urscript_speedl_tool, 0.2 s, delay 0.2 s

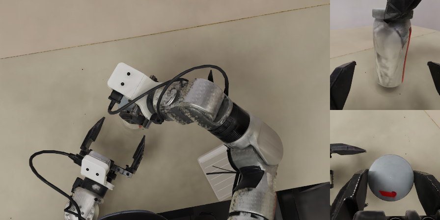R -62 839 257, -51 82 26, 46 0 89, 50. L -82 891 215, 42 -1 91, 91 0 -42, 82. Camera 981, 0 96 28, 100 0 0

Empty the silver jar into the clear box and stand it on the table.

speedl(in_tool([0.000, 0.000, 0.000, 0.00, 0.00, 0.00]), a=5) # right
rq_move(227) # right
speedl(in_tool([-0.002, 0.000, 0.060, 0.00, 0.00, 0.00]), a=5) # left
rq_move(15) # left
